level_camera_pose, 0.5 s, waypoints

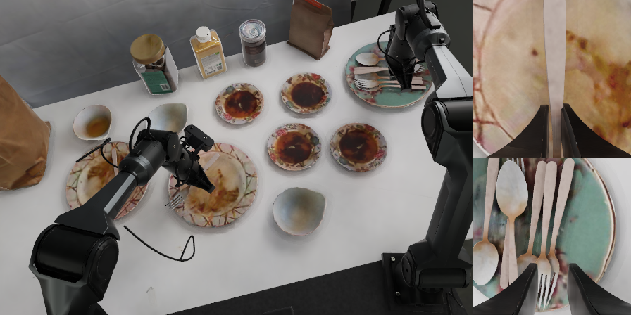R 304 734 565, 12 97 22, 4 22 -97, 23. L -198 784 325, 10 99 9, 75 -2 -66, 7. Camera 838, -11 90 43, 99 12 0
R576683391512597522504522403023 L450696331510599509575498434007

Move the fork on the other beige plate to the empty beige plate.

R576683391512596524503523403023 L461705332509599507567499426000
